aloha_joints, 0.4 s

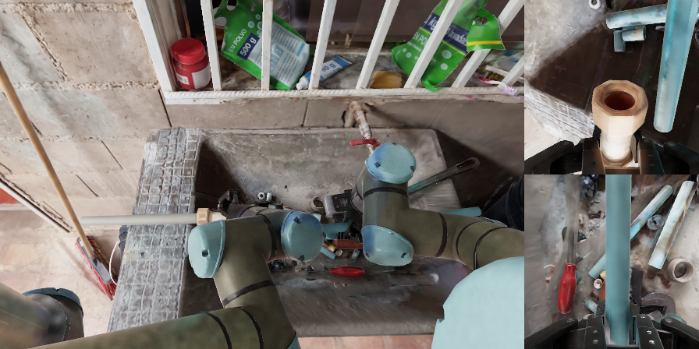R joints 80 -85 140 -148 -90 75, 390 -235 139, 5 0 -100, 99 10 5, 26. L joints 20 -82 128 -113 -54 -176, 390 88 203, 44 50 -74, -86 -1 -51, 32. Camera 78 2 892, 53 -2 -85, -2 -100 2
[0.358, -1.435, 2.230, -1.966, -0.944, -3.065, 0.37, 1.391, -1.481, 2.442, -2.588, -1.575, 1.305, 0.29]

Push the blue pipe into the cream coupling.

[0.358, -1.435, 2.230, -1.966, -0.944, -3.065, 0.00, 1.313, -1.495, 2.467, -2.647, -1.547, 1.213, 0.00]
